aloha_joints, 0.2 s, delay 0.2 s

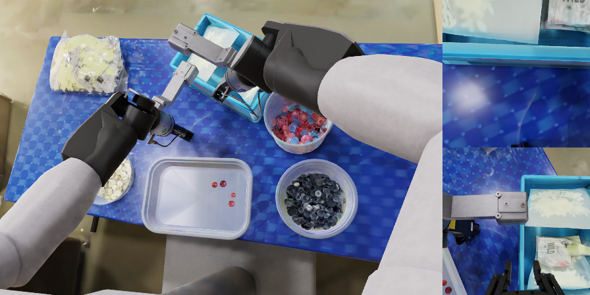R joints 61 26 -104 -68 64 25 8, 471 -23 167, 25 43 -87, 86 -51 0, 31. L joints -22 -4 21 -37 9 49 -14, 406 106 10, 12 -7 -99, -46 -89 1, 9. Camera 150 -197 869, 24 22 -94, 6 -97 -22
[-0.387, -0.062, 0.364, -0.647, 0.161, 0.863, -0.237, 0.13, 1.056, 0.454, -1.821, -1.179, 1.115, 0.431, 0.139, 0.44]

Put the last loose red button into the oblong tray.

[-0.352, -0.042, 0.373, -0.741, 0.163, 0.918, -0.252, 0.00, 1.056, 0.454, -1.821, -1.179, 1.115, 0.431, 0.139, 0.45]
